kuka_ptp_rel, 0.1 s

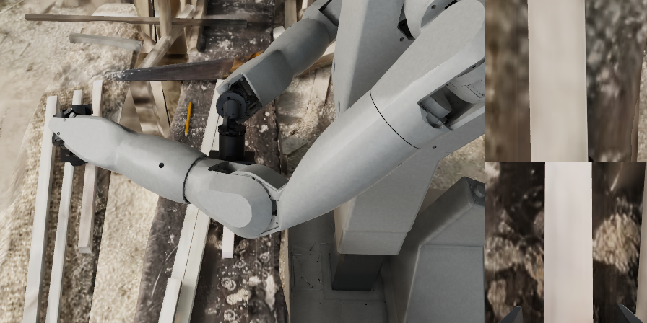R joints -10 -29 52 110 22 -47 57, 345 63 20, 0 50 -87, 100 -1 0, 47. L joints 40 9 -43 -56 -25 29 67, 685 -36 15, 5 -42 -90, -99 -14 2, 24. Camera 291 809 1024, 2 -64 -77, -100 -4 0

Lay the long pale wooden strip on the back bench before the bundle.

R: PTP_REL {A1 -0.03, A2 0.07, A3 0.04, A4 -0.13, A5 -0.02, A6 0.05, A7 -0.06}
R: GRIP(5.0)
L: PTP_REL {A1 -0.02, A2 0.03, A3 -0.03, A4 -0.19, A5 -0.09, A6 0.11, A7 0.01}
L: GRIP(43.3)
